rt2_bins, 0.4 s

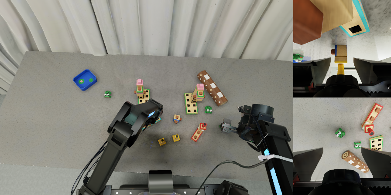R 246 -334 193, 28 -8 -96, 32 95 1, 79. L 331 166 46, 6 79 -62, -100 8 0, 52. Camera 55 30 936, 43 1 -90, -1 -100 -2

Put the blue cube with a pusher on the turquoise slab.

0 128 128 128 128 128 128 15 129 135 123 128 128 128 93
